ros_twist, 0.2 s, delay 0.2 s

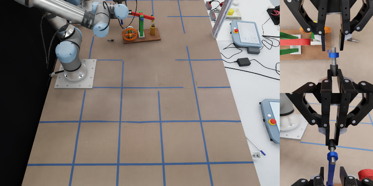R 306 -19 218, -11 79 -60, 99 14 0, 31. L 298 36 251, 2 -17 -98, -99 -13 1, 13. Camera 426 -1138 1018, 0 51 -86, 100 -1 0

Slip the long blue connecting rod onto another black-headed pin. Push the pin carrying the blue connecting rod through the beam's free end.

right_twist: {linear: {x: 0.120, y: -0.073, z: 0.044}, angular: {x: -0.22, y: -0.16, z: 0.86}}
right_gripper: {position: 0.031}
left_twist: {linear: {x: 0.000, y: 0.000, z: 0.000}, angular: {x: 0.00, y: 0.00, z: 0.00}}
left_gripper: {position: 0.000}
